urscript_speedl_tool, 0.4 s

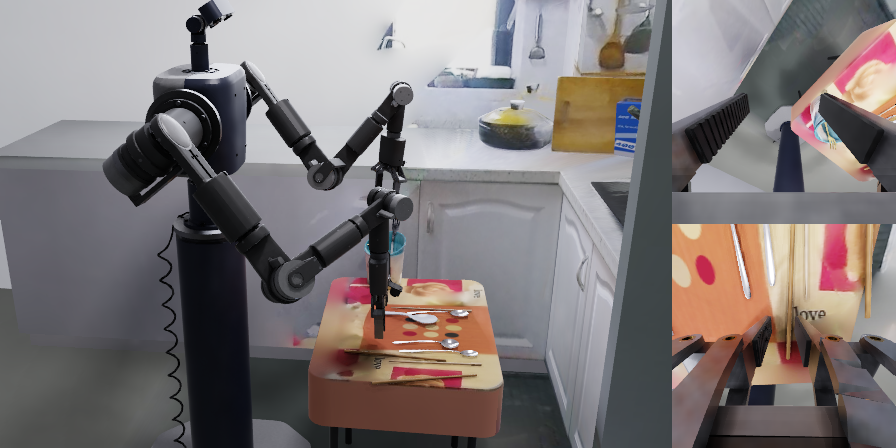R 107 859 1604, 3 100 0, -17 0 -99, 28. L 155 705 2180, -9 100 2, 57 7 -82, 74. Camera 926, 0 34 94, 100 0 0

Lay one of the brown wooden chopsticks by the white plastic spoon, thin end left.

speedl(in_tool([0.003, 0.011, 0.009, -0.01, -0.07, 0.03]), a=5) # right
rq_move(156) # right
speedl(in_tool([0.000, 0.000, 0.000, 0.00, 0.00, 0.00]), a=5) # left
rq_move(4) # left
